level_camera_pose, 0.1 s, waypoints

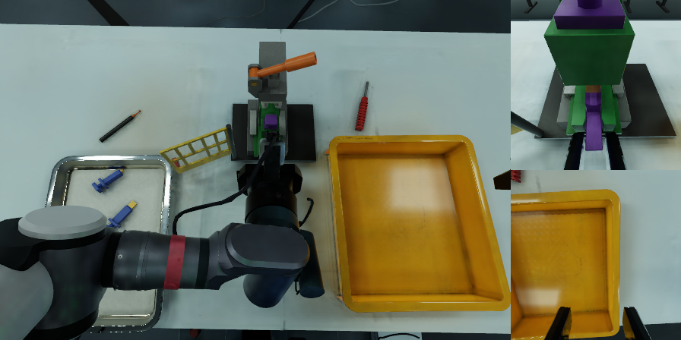R 409 408 104, 4 100 6, 100 -4 -4, 48. L 32 551 185, 0 54 84, 100 0 0, 19. Camera 612, 1 96 29, 100 -1 0
R602602276504600506600496496048 L508638296500554584600500500019

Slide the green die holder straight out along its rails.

L508638296501554584600500499044
